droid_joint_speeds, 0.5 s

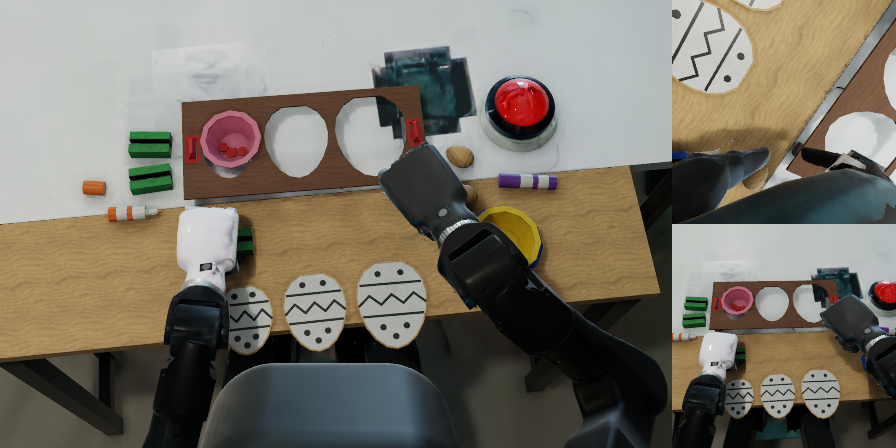R joints -44 -25 31 -22 -64 13 61, 483 -88 135, 19 13 -97, 75 62 23, 23, tips -30 105 170, -35 149 183, -33 98 111, -53 109 113, -68 107 107. L joints -20 5 -9 -8 95 7 -38, 466 153 18, 2 0 -100, 100 -1 2, 33, tips -26 127 119, -19 189 119, -5 129 78, 15 132 75, 29 136 74. Camera 20 3 1215, 37 0 -93, 0 -100 0

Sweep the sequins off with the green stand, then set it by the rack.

[0.71, -0.59, -0.42, -0.27, 0.35, -0.17, -0.52, 0.62, 0.000, 0.000, 0.000, 0.000, 0.000, 0.000, 0.000, 0.000, 0.000, 0.000, 0.000, 0.000, 0.000, 0.000, 0.000, 0.00, -0.05, 0.09, 0.00, 0.03, -0.09, 0.02, 1.00, 0.000, 0.000, 0.000, 0.000, 0.000, 0.000, 0.000, 0.000, 0.000, 0.000, 0.000, 0.000, 0.000, 0.000, 0.000]
